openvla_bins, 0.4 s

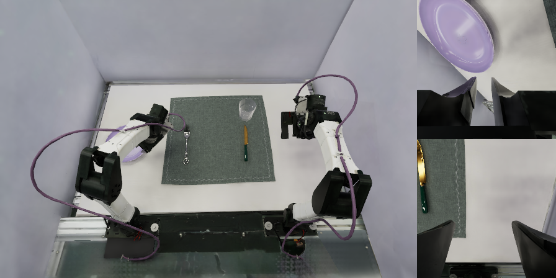R 352 -20 937, -1 3 100, 100 -3 2, 91. L -286 35 973, -36 22 91, 70 70 11, 26. Camera 957, 0 -51 -86

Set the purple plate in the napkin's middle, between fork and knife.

128 128 128 128 128 128 253 128 128 128 128 128 127 72
